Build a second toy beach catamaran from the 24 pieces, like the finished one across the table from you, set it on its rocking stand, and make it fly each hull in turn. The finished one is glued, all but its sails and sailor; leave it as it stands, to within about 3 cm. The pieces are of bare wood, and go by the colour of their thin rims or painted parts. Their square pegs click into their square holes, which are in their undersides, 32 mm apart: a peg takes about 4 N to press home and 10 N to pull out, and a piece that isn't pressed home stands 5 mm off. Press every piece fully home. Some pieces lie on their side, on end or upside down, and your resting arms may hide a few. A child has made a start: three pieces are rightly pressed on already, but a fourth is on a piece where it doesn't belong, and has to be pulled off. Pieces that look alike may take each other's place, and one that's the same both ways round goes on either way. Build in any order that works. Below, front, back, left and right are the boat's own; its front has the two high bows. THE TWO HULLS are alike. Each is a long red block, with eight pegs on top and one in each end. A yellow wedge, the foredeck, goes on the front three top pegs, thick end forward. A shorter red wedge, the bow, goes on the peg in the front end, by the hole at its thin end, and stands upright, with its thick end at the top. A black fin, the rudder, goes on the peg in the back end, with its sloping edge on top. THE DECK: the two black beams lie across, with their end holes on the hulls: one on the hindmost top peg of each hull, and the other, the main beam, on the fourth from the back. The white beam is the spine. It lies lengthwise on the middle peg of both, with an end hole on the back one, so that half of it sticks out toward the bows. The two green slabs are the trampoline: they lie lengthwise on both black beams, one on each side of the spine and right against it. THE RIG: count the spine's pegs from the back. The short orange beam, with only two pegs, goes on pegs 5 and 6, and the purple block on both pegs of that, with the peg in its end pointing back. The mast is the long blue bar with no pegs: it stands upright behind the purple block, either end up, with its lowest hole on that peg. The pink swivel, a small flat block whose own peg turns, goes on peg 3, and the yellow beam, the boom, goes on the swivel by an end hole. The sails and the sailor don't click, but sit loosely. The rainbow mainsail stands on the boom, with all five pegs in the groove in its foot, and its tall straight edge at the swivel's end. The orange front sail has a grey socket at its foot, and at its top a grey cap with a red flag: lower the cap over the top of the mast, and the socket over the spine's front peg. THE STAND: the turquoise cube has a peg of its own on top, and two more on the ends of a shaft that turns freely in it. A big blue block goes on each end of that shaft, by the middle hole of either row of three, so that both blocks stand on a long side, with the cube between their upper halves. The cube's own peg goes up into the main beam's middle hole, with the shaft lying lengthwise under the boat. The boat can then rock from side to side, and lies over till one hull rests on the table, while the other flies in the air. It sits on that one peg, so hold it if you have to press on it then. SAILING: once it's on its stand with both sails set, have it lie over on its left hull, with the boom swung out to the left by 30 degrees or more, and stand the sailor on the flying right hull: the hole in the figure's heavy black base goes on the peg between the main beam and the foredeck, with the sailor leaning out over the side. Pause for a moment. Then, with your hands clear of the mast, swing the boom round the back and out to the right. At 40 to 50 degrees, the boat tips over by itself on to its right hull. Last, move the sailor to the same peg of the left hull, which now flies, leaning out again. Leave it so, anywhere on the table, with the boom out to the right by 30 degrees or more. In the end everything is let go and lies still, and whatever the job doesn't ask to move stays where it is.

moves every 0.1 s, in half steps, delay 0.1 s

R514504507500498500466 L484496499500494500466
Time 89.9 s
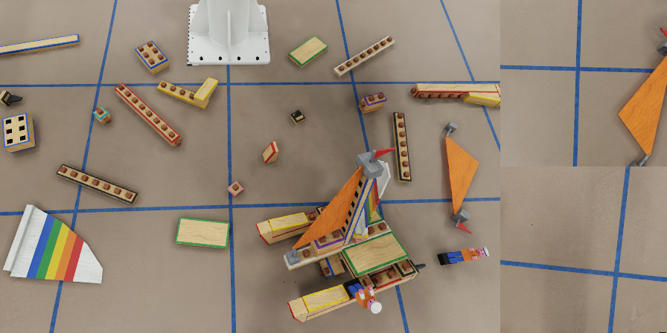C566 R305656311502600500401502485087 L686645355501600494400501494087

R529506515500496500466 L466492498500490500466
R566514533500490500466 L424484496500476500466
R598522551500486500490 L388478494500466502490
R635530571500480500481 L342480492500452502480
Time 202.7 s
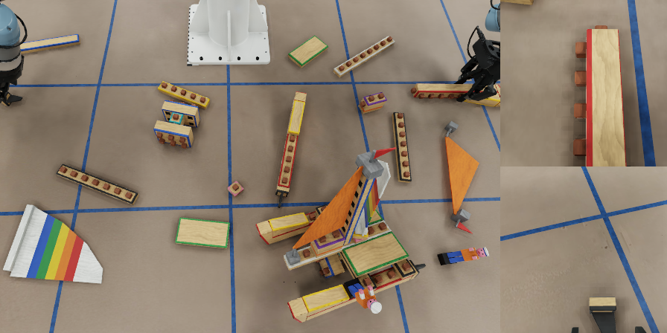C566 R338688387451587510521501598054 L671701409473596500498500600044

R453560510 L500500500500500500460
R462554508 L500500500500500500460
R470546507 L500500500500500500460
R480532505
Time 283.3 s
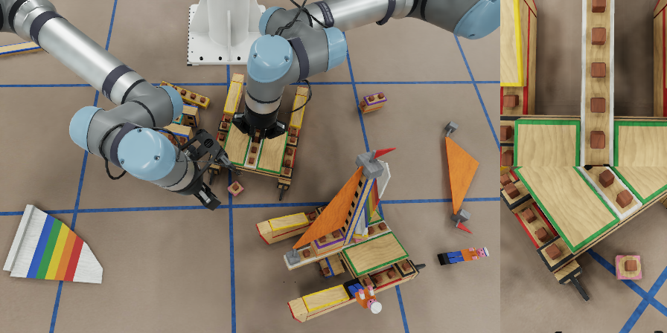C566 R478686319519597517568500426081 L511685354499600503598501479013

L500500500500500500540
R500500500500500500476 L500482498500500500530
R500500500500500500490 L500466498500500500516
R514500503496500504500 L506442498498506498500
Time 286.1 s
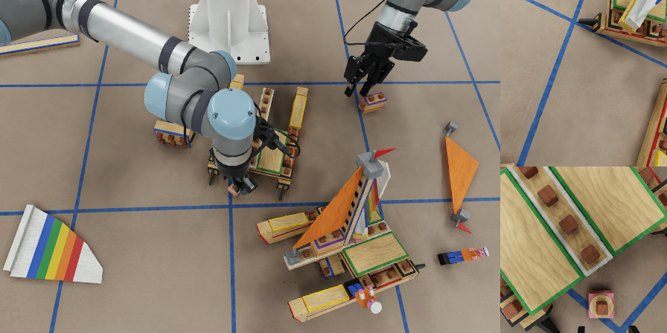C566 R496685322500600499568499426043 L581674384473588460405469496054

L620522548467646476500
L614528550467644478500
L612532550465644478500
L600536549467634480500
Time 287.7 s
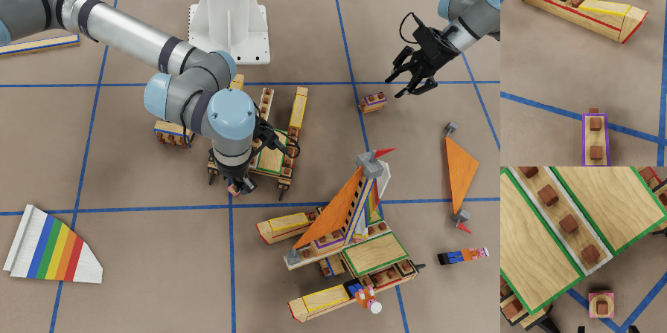C566 R496685322500600499568499426043 L608684397453587484468500595054

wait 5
R504512502
R506524506
R510546508
R513564515
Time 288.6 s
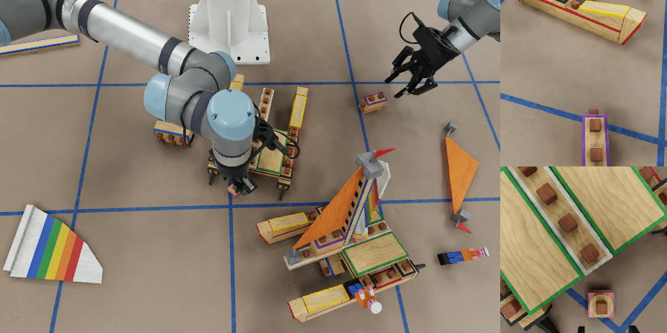C566 R496687322500600499567499426043 L608683397452587484468500595054

R513574513
R513576511
R510566508
R508556506
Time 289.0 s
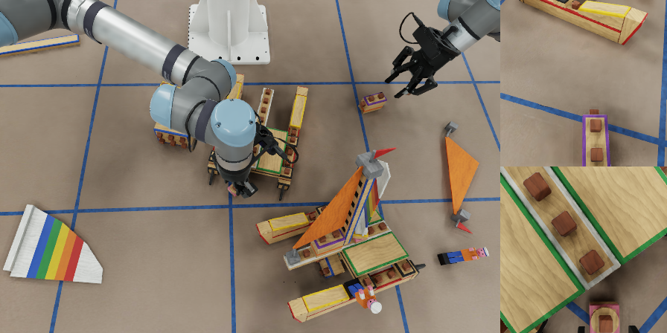C566 R497696323500600499567499426043 L608683397452587484468500595054

R506538504
R506524504
R506512504
R506506504
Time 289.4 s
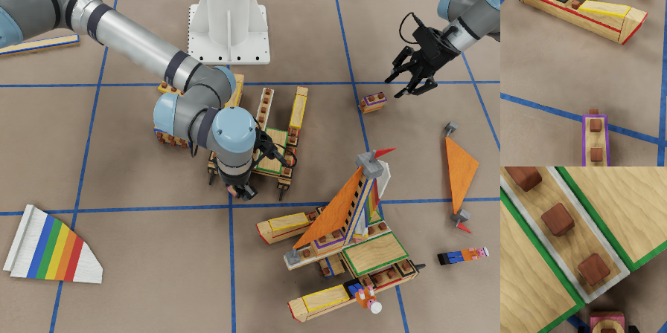C566 R497700323500600499567499426043 L608684397452587484468500595054

R506502504
R504500502
hold
hold
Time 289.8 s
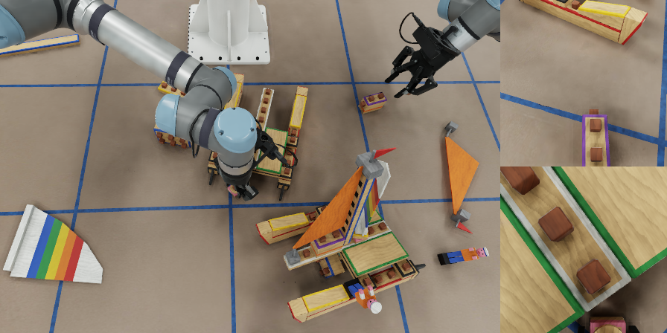C566 R498700324500600499568499426043 L608684397452587484468500595054

hold
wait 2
R498498500500498500460
R498498500500498500460
R498500500500498500460
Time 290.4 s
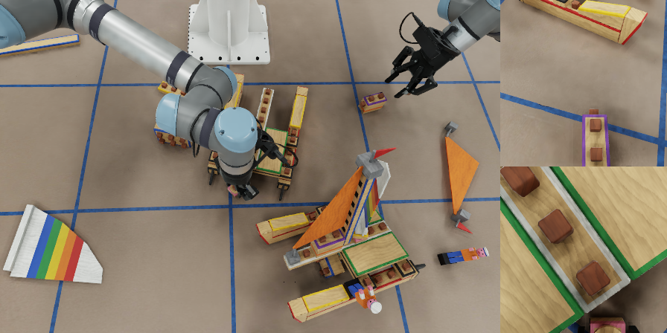C566 R498700324500600499568499426043 L608684397452587484468500595054

R498500500
R496502500500500500470
R496502500500500500470
R496486500500502500470
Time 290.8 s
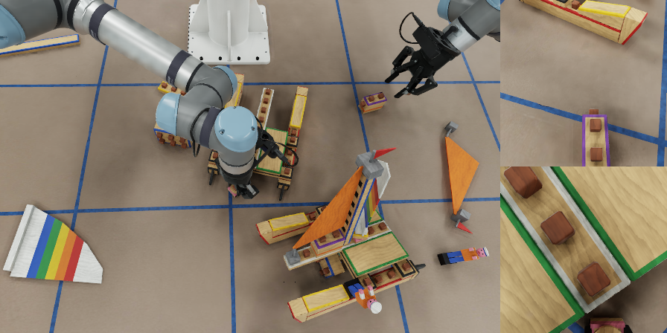C566 R498700324500600499568499427031 L608684397452587484468500595054

R498468498
R502426504500498500490
R506392510500494500490
R511370525500486500490
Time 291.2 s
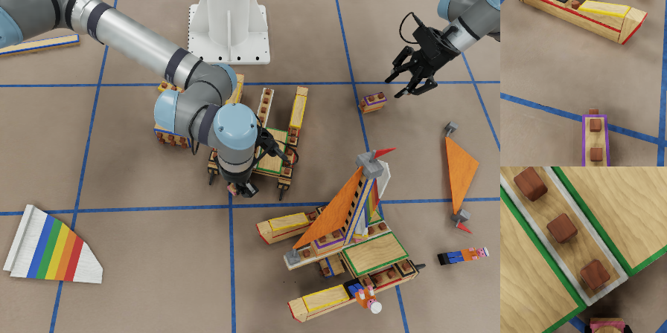C566 R498695324500600499568499427031 L608684397452587484468500595054

R516360537500478500490
R531372570500458500490
R543386598500442500490
R552414623500428500490
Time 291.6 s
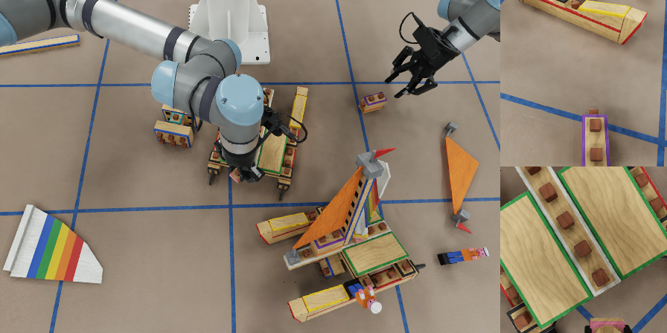C566 R501677331500600500579499439031 L608684397452587484468500595054

R559440639500420500490
R556468629500424500490
R550490617498432500490
R540522590498448500490
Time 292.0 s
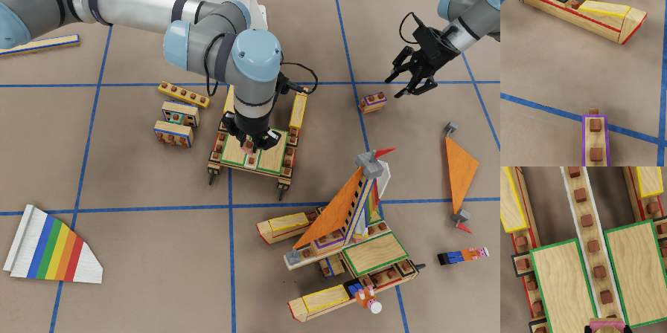C566 R507672345501600500593499463031 L608684397452587484468500595054

R531548568500460500490
R520556545500476500490
R513554527500486500490
R507542514500492500490
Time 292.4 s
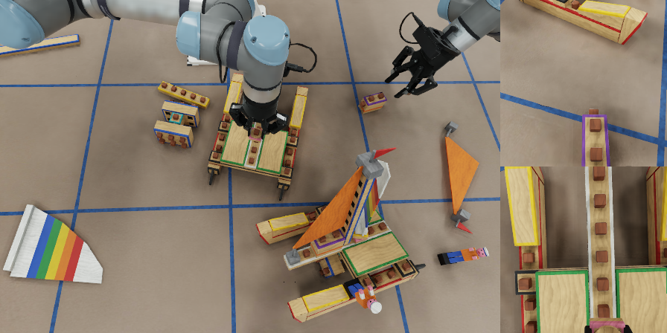C566 R510677352501600499598499478031 L608684397452587484468500595054

R504528508
R504516504
R502510504
R502506502
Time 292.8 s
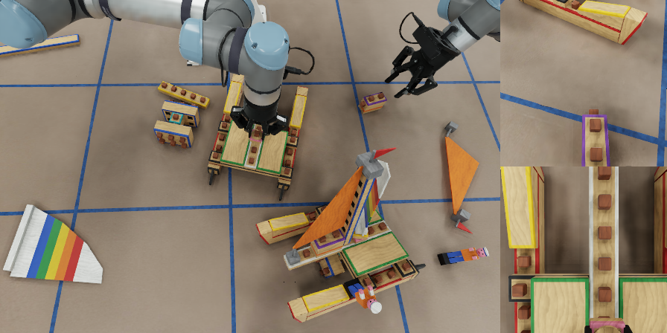C566 R511680353501600499598499479031 L608684397452587484468500595054

R502504502
R502504502
hold
hold
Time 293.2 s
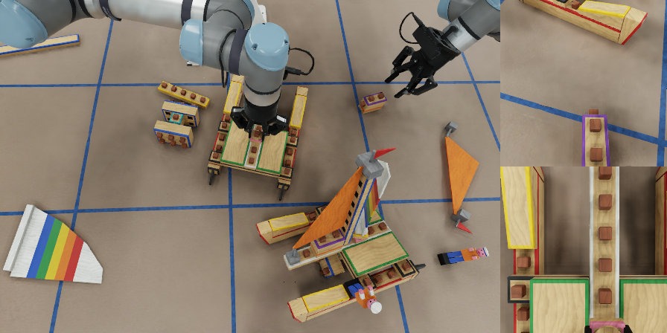C566 R511680353501600499598499480031 L608683397452587484468500595054

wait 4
R500498500
R500500500
R500502500
R500504500
R500506500
R500508500
R498508500
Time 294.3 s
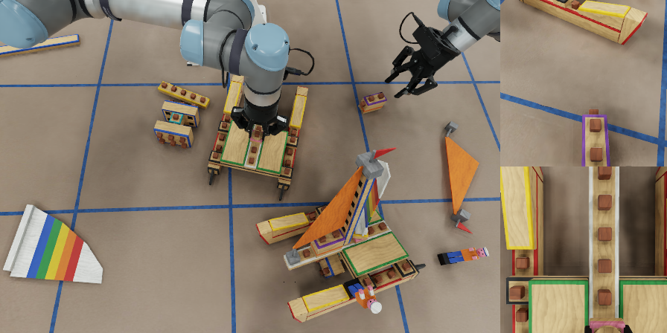C566 R511681353501600499598499480031 L608683397452587484468500595054

R498508500
R496508500
R496508502
R494510502
R494510502
R494512500
R496512500
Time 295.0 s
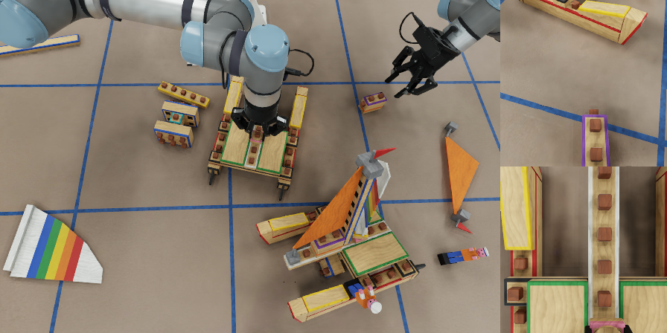C566 R511681354501600499598499480031 L608683397452587484468500595054

R498512500
R498514500
R498512500
R498512500
